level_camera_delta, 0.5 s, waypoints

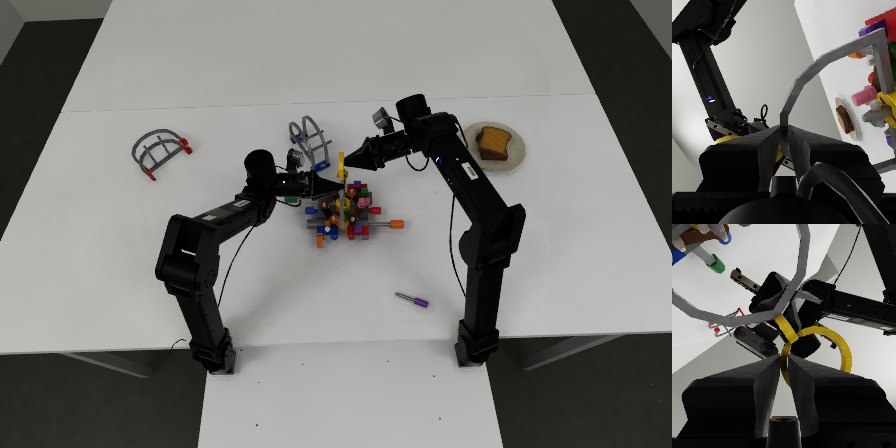R 7 693 546, -95 27 -15, -3 -56 -82, 7. L -9 740 509, 100 0 -6, 2 92 40, 8. Camera 908, -2 87 49, 100 2 0

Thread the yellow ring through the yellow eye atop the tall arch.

R501508501480500500493 L500500500500499500492
